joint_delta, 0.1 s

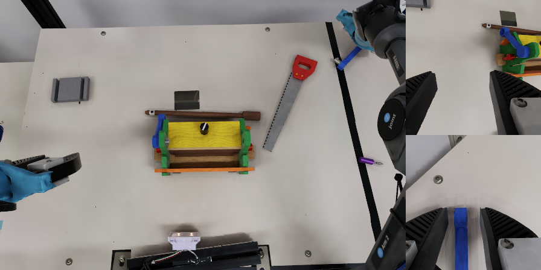R joints -9 135 -107 -35 43 61, 557 -462 25, 40 -46 -79, -74 -67 1, 37. L joints -2 52 -40 -24 52 9, 231 204 163, 51 -33 -79, -9 -94 33, 60. Camera 105 -31 619, 34 -1 -94, -3 -100 0

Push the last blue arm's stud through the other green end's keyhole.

R497519490501485495499 L500500500500500500501
